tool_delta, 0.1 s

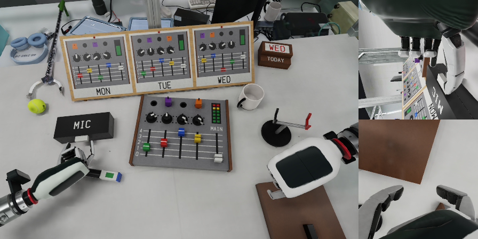R 307 629 89, 0 100 0, -93 0 -37, 52, tips 30 98 209, 31 163 208, 11 102 144, -14 105 142, -31 108 141. L -392 705 257, -12 21 97, 99 0 12, 75, tips -35 80 217, -38 169 216, -14 98 148, 10 103 143, 26 109 141. Camera 779, 0 89 46, 100 0 0

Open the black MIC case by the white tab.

R500500500500500500502t500500500 L496501513500500500506t500500500i500500500l500500500
